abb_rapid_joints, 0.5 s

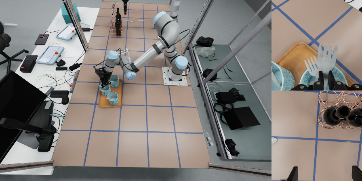R joints 91 -84 85 -95 -93 -4, 556 -245 325, 3 -4 -100, 7 -100 4, 88. L joints -65 -118 -97 -24 100 -18, 710 610 147, 36 36 -86, 70 -71 0, 12. Camera 449 1137 1026, -3 -49 -87, -100 -1 4
T_ROB_R: MoveAbsJ [91.2,-83.6,84.9,-94.6,-93.2,-3.6], vmax, fine, tool0;
T_ROB_R: g_MoveTo 87.6;
T_ROB_L: MoveAbsJ [-64.9,-118.0,-96.7,-23.9,100.0,-17.6], vmax, fine, tool0;
T_ROB_L: g_MoveTo 12.1;

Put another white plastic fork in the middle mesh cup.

T_ROB_L: MoveAbsJ [-65.0,-120.6,-99.8,-18.4,100.0,-17.6], vmax, fine, tool0;
T_ROB_L: g_MoveTo 0.1;
